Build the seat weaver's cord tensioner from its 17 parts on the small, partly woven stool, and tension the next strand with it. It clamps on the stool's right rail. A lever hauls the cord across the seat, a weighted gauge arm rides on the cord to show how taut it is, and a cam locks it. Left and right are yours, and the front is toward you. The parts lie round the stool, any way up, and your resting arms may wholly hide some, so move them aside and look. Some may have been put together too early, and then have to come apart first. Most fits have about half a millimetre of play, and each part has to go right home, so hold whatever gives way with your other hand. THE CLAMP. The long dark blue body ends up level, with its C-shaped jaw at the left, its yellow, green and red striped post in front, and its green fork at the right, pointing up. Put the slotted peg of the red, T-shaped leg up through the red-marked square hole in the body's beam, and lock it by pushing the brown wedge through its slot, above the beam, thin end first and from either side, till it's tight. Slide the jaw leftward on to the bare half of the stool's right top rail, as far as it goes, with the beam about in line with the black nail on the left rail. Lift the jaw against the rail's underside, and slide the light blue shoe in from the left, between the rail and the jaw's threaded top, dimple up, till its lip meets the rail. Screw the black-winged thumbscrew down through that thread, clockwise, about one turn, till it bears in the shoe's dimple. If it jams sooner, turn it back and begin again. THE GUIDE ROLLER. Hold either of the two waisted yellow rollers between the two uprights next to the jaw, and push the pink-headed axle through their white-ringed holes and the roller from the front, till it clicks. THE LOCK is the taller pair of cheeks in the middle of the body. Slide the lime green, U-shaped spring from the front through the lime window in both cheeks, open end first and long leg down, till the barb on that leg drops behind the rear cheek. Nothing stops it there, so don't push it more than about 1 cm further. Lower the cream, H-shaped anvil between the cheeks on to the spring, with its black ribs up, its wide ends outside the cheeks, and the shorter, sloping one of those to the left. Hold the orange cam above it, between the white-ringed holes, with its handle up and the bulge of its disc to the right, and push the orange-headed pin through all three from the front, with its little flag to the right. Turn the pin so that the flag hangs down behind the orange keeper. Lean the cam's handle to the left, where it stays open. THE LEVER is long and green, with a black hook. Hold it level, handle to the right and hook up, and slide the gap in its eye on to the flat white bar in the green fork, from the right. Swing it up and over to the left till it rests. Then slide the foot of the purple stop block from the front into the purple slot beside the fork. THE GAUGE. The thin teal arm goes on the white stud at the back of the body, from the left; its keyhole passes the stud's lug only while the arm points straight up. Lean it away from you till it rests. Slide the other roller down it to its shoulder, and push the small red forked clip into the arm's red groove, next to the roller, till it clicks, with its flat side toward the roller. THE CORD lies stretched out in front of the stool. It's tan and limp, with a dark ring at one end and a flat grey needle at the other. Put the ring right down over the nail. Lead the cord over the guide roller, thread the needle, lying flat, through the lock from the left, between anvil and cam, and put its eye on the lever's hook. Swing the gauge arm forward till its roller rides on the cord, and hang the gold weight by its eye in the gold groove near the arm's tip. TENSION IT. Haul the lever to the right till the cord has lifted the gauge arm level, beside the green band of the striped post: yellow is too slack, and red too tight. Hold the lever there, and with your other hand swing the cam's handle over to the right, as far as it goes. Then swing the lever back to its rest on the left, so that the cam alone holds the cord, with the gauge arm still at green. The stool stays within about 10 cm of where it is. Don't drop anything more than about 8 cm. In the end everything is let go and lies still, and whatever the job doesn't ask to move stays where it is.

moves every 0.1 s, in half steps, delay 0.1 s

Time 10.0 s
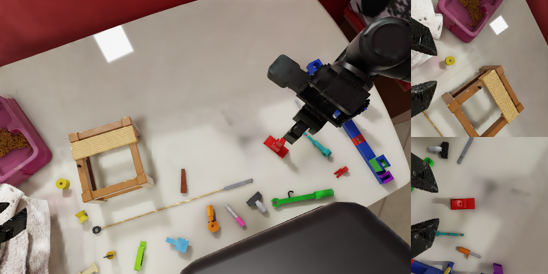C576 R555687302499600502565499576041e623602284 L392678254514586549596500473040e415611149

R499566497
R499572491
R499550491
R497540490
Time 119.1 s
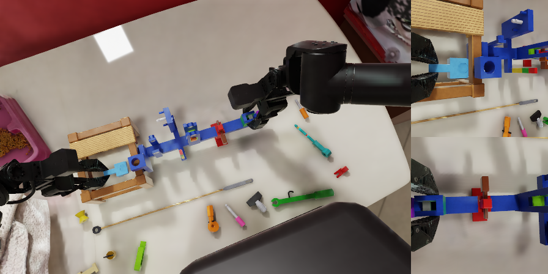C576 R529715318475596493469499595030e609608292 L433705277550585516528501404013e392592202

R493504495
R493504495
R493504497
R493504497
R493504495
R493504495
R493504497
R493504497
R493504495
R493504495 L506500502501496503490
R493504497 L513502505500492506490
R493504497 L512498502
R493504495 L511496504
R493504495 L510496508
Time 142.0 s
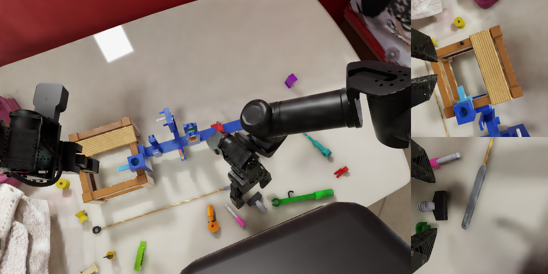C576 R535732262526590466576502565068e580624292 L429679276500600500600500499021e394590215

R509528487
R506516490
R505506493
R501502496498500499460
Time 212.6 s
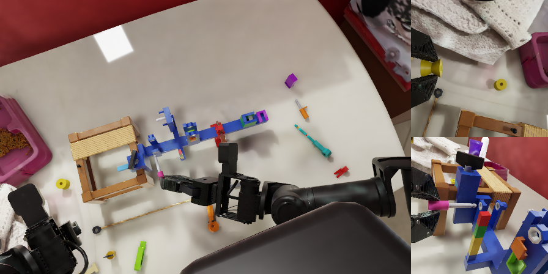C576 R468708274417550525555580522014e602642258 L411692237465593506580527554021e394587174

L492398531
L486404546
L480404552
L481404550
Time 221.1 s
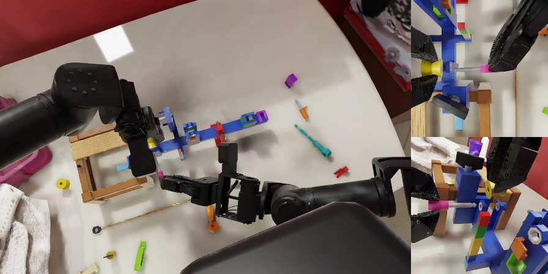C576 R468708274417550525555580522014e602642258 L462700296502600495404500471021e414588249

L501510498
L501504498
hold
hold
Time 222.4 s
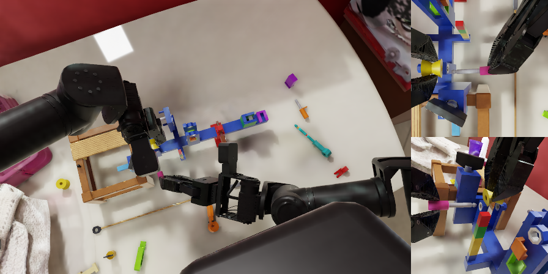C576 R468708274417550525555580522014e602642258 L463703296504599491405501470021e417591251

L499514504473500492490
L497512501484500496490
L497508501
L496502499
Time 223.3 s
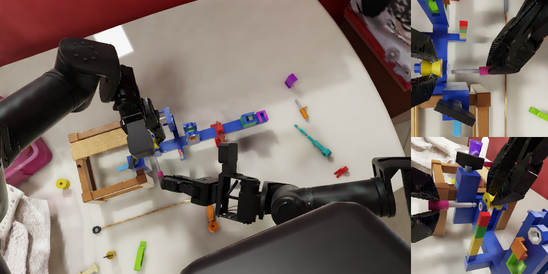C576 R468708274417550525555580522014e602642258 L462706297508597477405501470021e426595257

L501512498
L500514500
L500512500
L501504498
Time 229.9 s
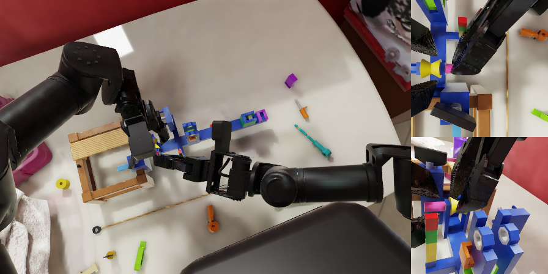C576 R464707288419551528557580517024e598642263 L463708297508597477405501470040e427598257

R501502496
R515492489 L499480504
R525484484500498500500 L497466507
R523488485 L496468511
R529476486 L497454514
R539458483 L497436514
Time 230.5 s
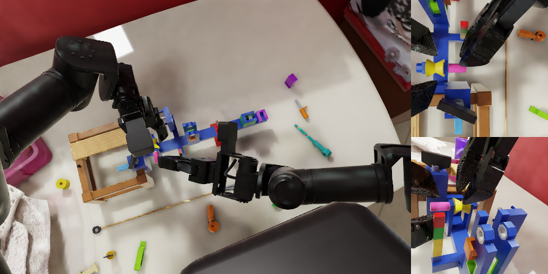C576 R469703286419551528557580518024e602640262 L462702297508597475405500470040e425595257

R528470489 L496452516
R510492495 L499482508
hold
hold
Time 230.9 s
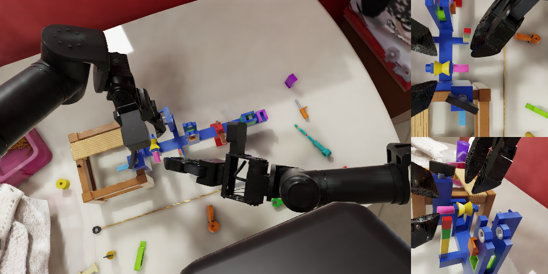C576 R472700285419551528557580518024e607637263 L462697299508597476405500470040e424592256

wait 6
R509472499503496499500
R522444500507492498500
R528428506511490498500
R521452508509494499500
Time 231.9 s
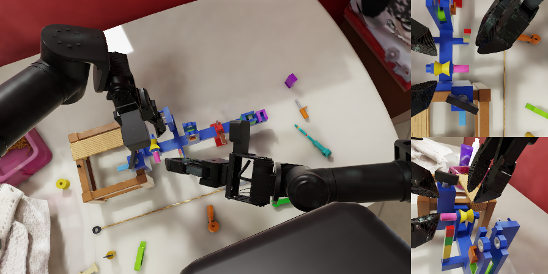C576 R475693284418551526557579522024e611635264 L462696299508597476405501470040e424592256

R526454510511492498500
R537448510514488497500
R543438517517486496500
R529458513511490498500
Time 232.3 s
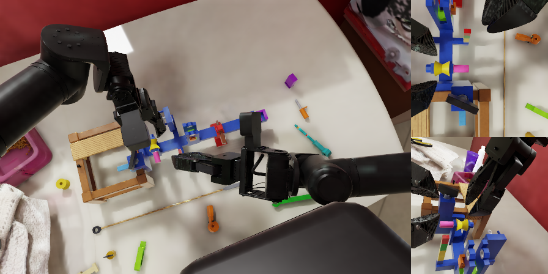C576 R480683284417551523556577532024e618627267 L462696299508597476405501470040e423591256

R545452517519486496500 L496458483502504501494
R567440515526476495500 L494416466504508501494
R572444526528478494500 L492420454508512501495
R565464527524484494500 L493444446509512499500
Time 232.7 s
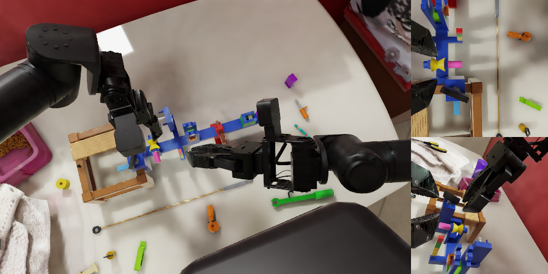C576 R490672286415549519552570549024e627614270 L461687294506597478404500473036e417585252

R557472520519484495500 L492458437506512500500
R538482517513490494500 L494474459504508500500
R537486516515490495500 L498484456504508500500
R545484511519484496500 L493486440504508501500
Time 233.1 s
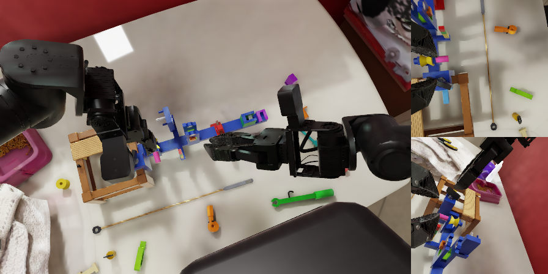C576 R500666288414549515547561564024e635599269 L459679283505598482402501480035e407579241

R557486520519484495500 L492484426504512500500
R538492517512492496500 L495488453504508500500
R538496517514490497500 L495494451504506500500
R545496511517484496500 L493498440506510502500
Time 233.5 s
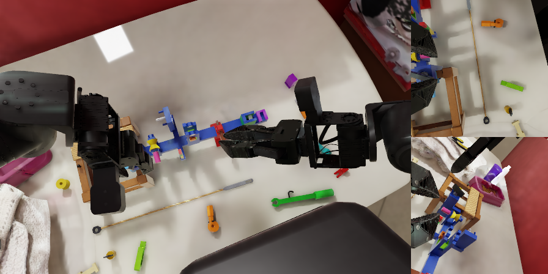C576 R507664290414549513542554573024e639591267 L458677273504599485401502486035e401577233

R559502519520486493500 L493500424504512501500
R540500518512492496500 L496500449503508499500
R541506516510490495500 L495506451504506500500
R546510514517486496500 L493512440506508500500
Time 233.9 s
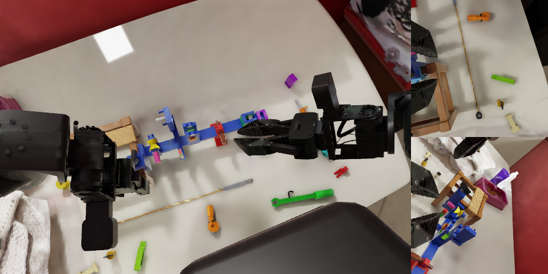C576 R516664291414550508534544583024e641583264 L456677260502599489400501493035e396578222

R557512520519486495500 L495514423504510500500
R541512510510492495500 L497510445500506500500
R541518511513490494500 L499516448500506500500
R545522511517484496500 L493526440504508500500
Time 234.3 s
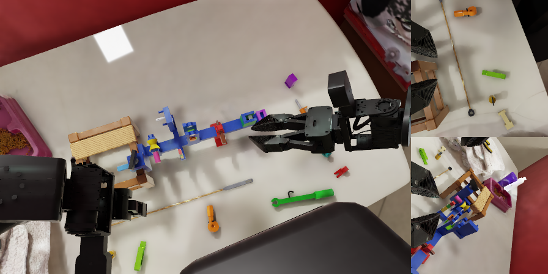C576 R524666294414551506526533591024e642579262 L454680250500600493400500498035e393580212

R556528517517486494500 L495530423503510499500
R541520511510492495500 L500520444501506498500
R538526508510492495500 L502526449501506498500
R543536510515486495500 L496538445502508501500
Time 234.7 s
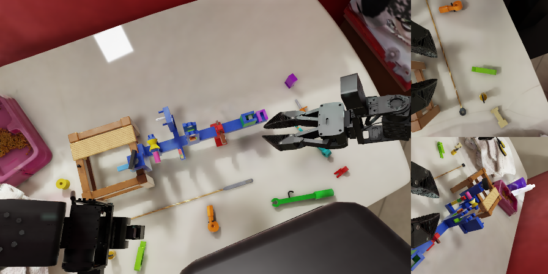C576 R533670296415553504518522596024e643577261 L453685239500600497400500504035e391583202

R553546512517484496500 L498544428500508500500
R535530509510490497500 L500528449
R529542507508492495500 L504534452499506497500
R531554510515486495500 L498548454503508499500
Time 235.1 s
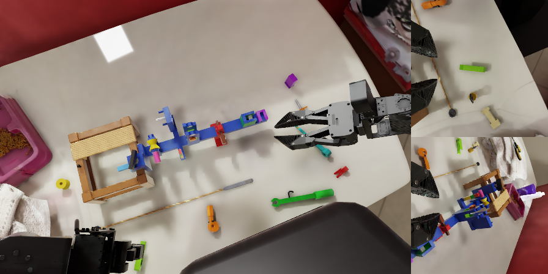C576 R540676298416554501510513599024e643579262 L452691231499600498400500508035e391586195

R537566510517486496500 L499556437500506500500
R525546507510492497500 L501536453
R507550503505494498500 L503540458498504499500
R495560502507492498500 L498556465503506499500
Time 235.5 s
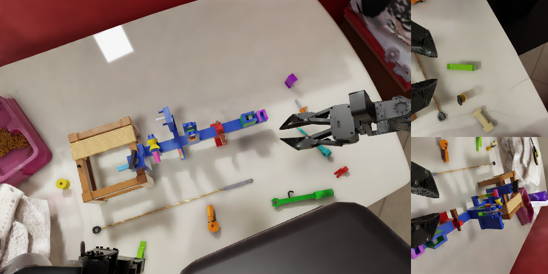C576 R545687299417556500502504600024e641586263 L451700223499600501401499512035e392589190

R491568501507494498500 L498562454
R493548502 L500544461496502499500
R497522501 L501540475498504499500
R501506503 L501540485
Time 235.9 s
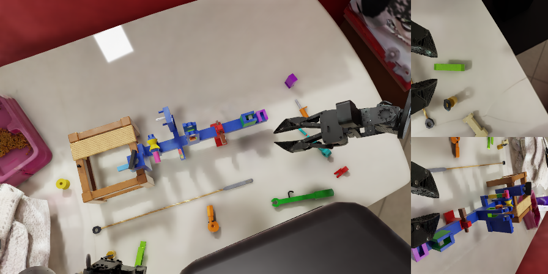C576 R544697299418557499498500600024e639594265 L451710218500600502401499514035e392592190

L500536483
L501530485
L501526487
L502520490
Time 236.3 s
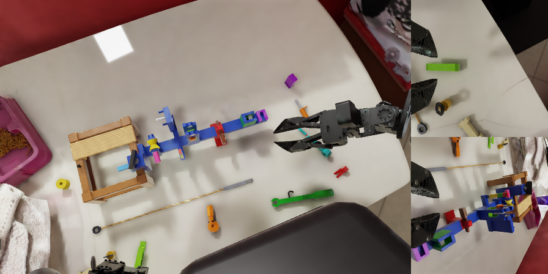C576 R544697300418557499499500600024e639595265 L451716216500600503401499515035e392594193

L502518490
L501516492500502500500
L502516490
L502516490
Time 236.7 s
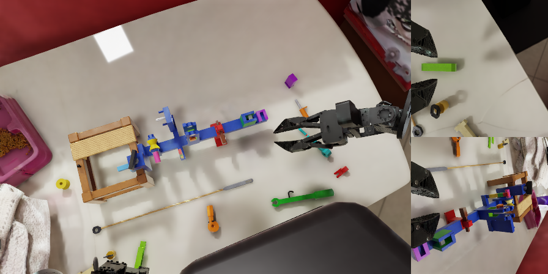C576 R544697300418557499499500600024e639595265 L451719215499600503401499515035e393596195

L501512492
L500506494
L501502496
L501502496
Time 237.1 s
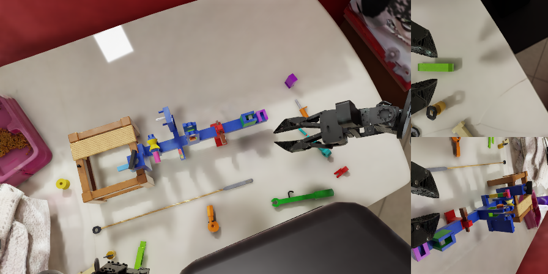C576 R544697300418557499499500600024e639595265 L451721215499600503401499515035e393596195

L501502496
hold
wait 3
L501522498
L499542497
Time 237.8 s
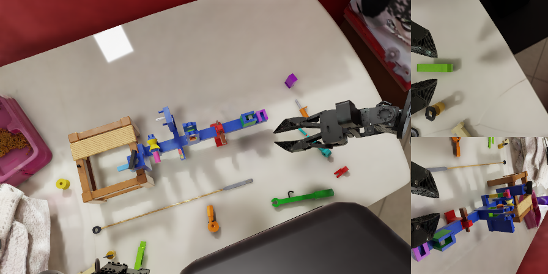C576 R544697300418557499499500600024e639595265 L451723215500600503401499516035e393598197

L498544493498500499500
L500536494
L500530500
L499528502
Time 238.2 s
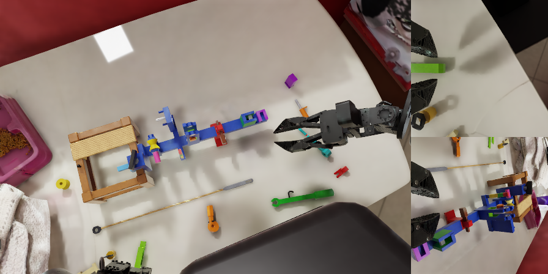C576 R544697300418557499499500600024e639595265 L451730214500600502401500516035e394601200

L499516502
L500506500
L501500503501500498465
L500500504501500498465
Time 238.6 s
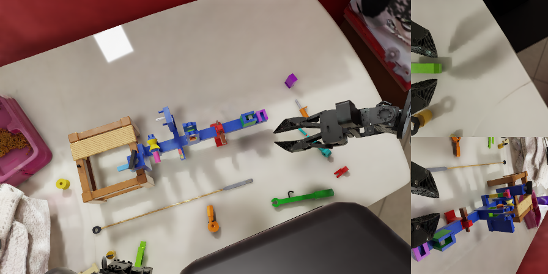C576 R544697300418557499499500600024e639595265 L451733214501600502401500516026e395603202

L497500503500500500475
L496500505501500503485
L497500503502500501485
L499500502500500500485
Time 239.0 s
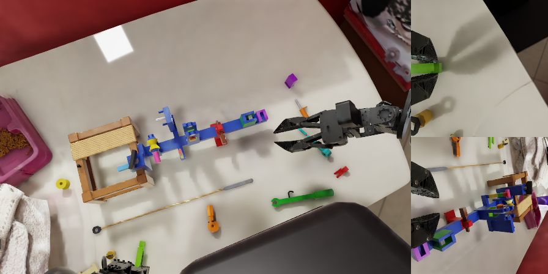C576 R544697300418557499499500600024e639595265 L451733214500600502401500516016e395603202

L499480502
L499458502
L501448503
L502448501
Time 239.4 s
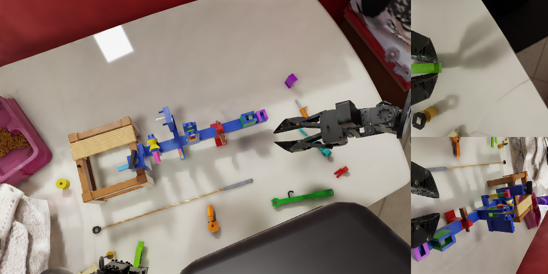C576 R544697300418557499499500600024e639595265 L451728214500600501401500516016e394600200

L502470501
L501490503
hold
hold
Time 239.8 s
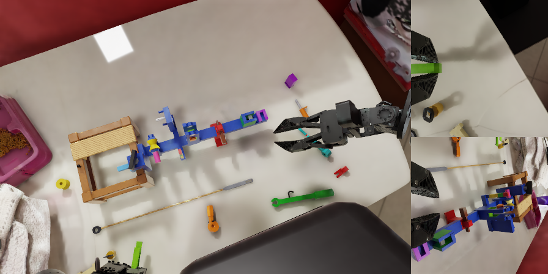C576 R544697300418557499499500600024e639595265 L451723214500600502401500516016e393597196

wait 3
L517464517501492498490
L532428538501484498490
L545438562503482499490
L545464567503484499490
L546478563503486499490
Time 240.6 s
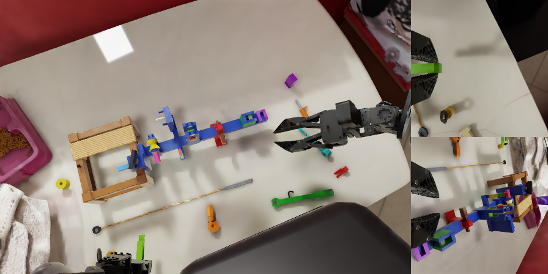C576 R544697300418557499499500600024e639595265 L457713221500600501400500504016e393596198

L532486538502492501490
L535490537500492500490
L543490544500488500490
L550488560503486499490
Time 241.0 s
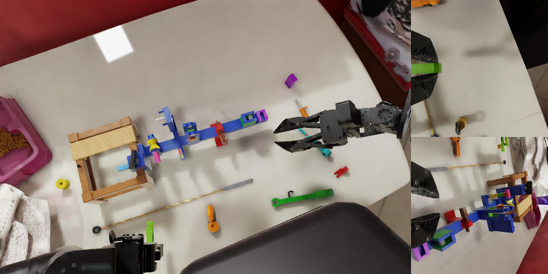C576 R544697300418557499499500600024e639595265 L465709232500600501400500494016e395599210

L534492535501492498490
L532492538501492498490
L540492546500488500490
L551490563502486501490
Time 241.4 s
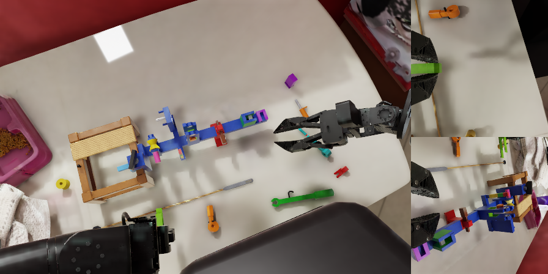C576 R544697300418557499499500600024e639595265 L471707239500600501401500487016e398601218

L535494537500492500490
L534494539501492498490
L541494548500486500490
L552492561502486501490
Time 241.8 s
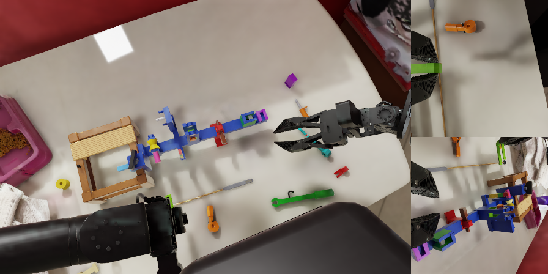C576 R544697300418557499499500600024e639595265 L479706248500600500402500479016e403605227

L535496537501492498490
L532496538501490498490
L539494549500486500490
L552492561501486498490
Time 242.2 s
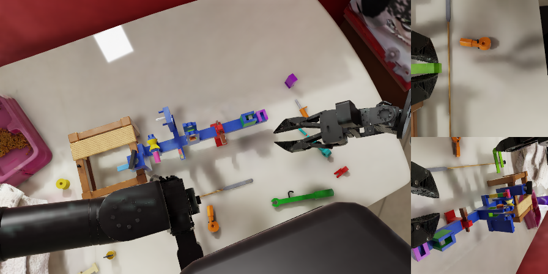C576 R544697300418557499499500600024e639595265 L487705258500600500405500470016e409608235

L534496539501492498490
L529498541500492500490
L536498552500488500490
L544496564503486499490
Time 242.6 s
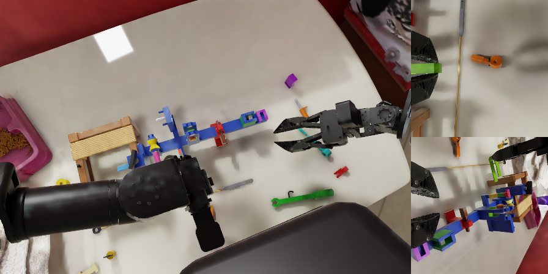C576 R544697300418557499499500600024e639595265 L493704266500600500407500464016e415610241

L530498539500490500490
L517506534500494500490
L509510538500494500490
L507510537
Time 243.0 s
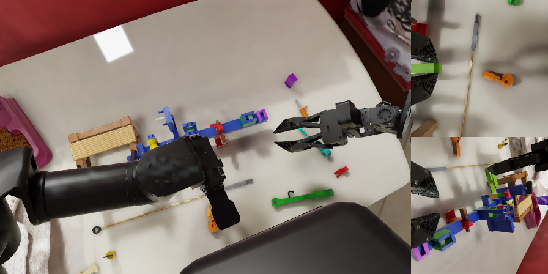C576 R544697300418557499499500600024e639595265 L498704275500600500409500458016e421611246

L507508531500496500490
L508508524
L507506520
L505504515499498497490
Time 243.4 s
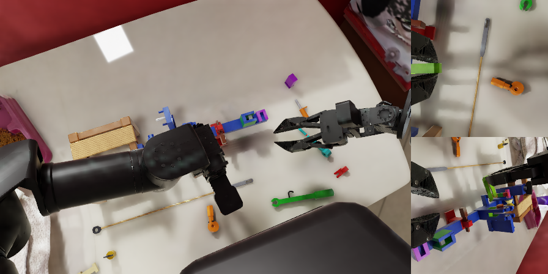C576 R544697300418557499499500600024e639595265 L498706281499600500410499456016e424612248

L505504515
L505504515
L504502512
L502500511
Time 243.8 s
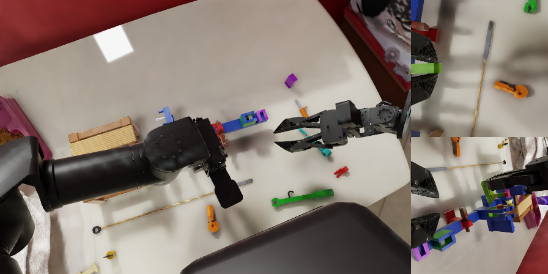C576 R544697300418557499499500600024e639595265 L499707283500600500411500455016e425612249

L501498509
L502498505
L503498503
L503498503
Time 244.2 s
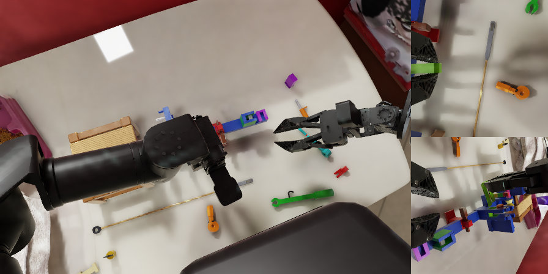C576 R544697300418557499499500600024e639595265 L498707284500600500411500455016e425612249

L503498503
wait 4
L501500503500498500490
L500498504501496498490
L500498506
L498500506
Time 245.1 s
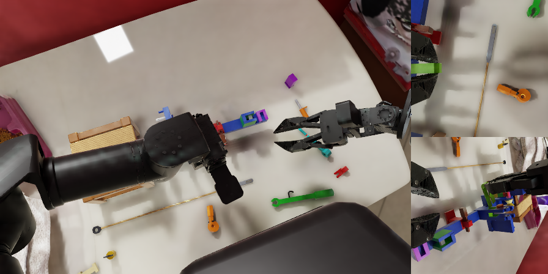C576 R544697300418557499499500600024e639595265 L499706286501600500411501454016e425612250

L498502506
L502502507
L496500505500512500490
L489500500502522501490
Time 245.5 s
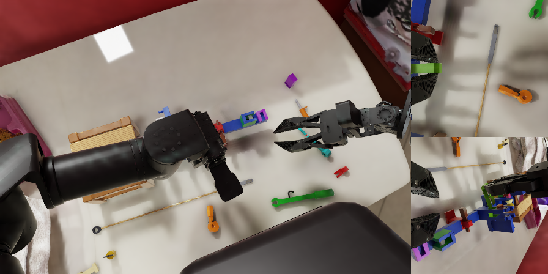C576 R544697300418557499499500600024e639595265 L498707286501600499410500456016e425611250

L490498503503516499490
L490498505501514498490
L487498506500518500490
L486498508502518501490
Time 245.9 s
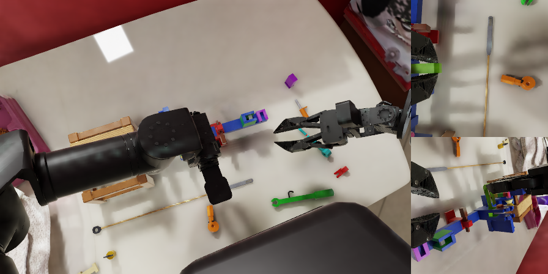C576 R544697300418557499499500600024e639595265 L496707286501600499406501467016e424609250

L492500505502510501490
L497500503
hold
hold
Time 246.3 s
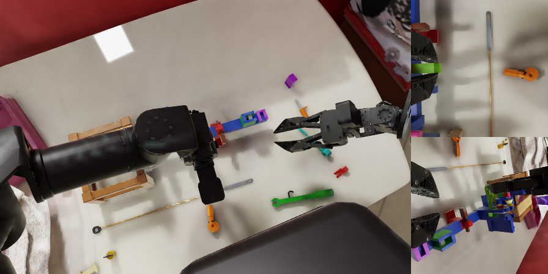C576 R544697300418557499499500600024e639595265 L495706287501600500404501473016e424607251

hold
L498502506
L497506507
L496504511
L495502513
L496500516
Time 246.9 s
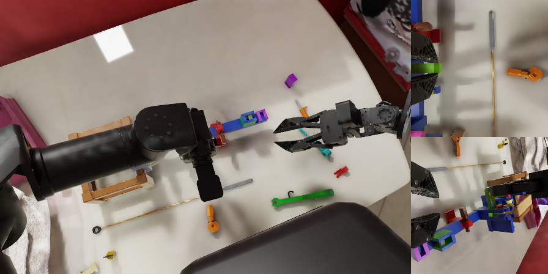C576 R544697300418557499499500600024e639595265 L494707288501600500404501473016e424607251

L496500516
L496500509
L496500511
L498498512
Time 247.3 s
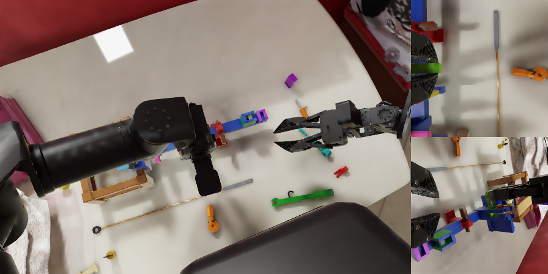C576 R544697300418557499499500600024e639595265 L493707291501600500404501473016e425606252

L498498512
L499500504
L500500500
hold
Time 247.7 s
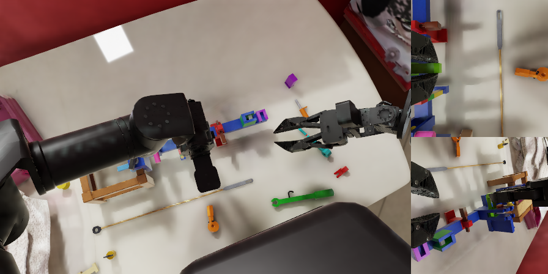C576 R544697300418557499499500600024e639595265 L493707292501600500404501473016e426606253

hold
L498500506
L496500511
L498500512
L498502510
L499504508
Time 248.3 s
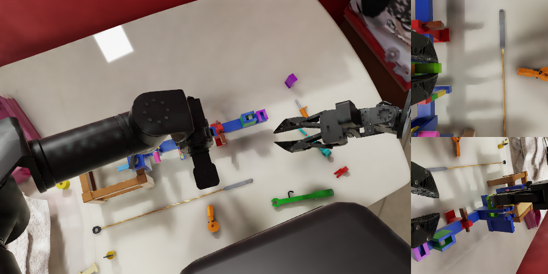C576 R544697300418557499499500600024e639595265 L492707294501600500404501473016e426606253

L498504506
hold
hold
hold
